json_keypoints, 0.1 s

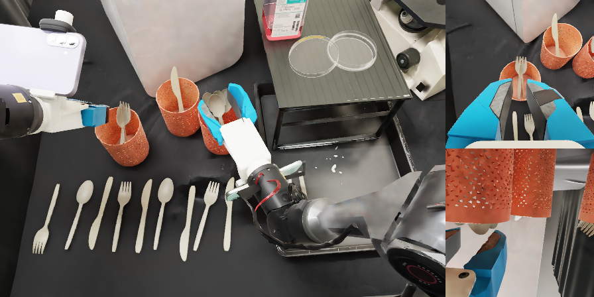R 416 -7 144, 91 38 -17, -38 92 0, 43. L 353 200 221, 57 -10 -82, -26 -96 -6, 16. Camera 3 -7 715, 46 -1 -89, -7 -100 -3
{"right": {"points": [306.4, -52.3, 163.8, 427.8, -36.2, 143.7, 403.9, 21.7, 143.4]}, "left": {"points": [285.5, 212.5, 319.5, 348.7, 183.0, 220.2, 358.1, 217.9, 222.4]}}

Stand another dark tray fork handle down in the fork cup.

{"right": {"points": [301.0, -56.5, 162.2, 422.2, -40.8, 140.9, 398.2, 17.4, 140.3]}, "left": {"points": [285.5, 212.5, 319.3, 348.7, 182.6, 220.0, 358.2, 218.2, 222.2]}}
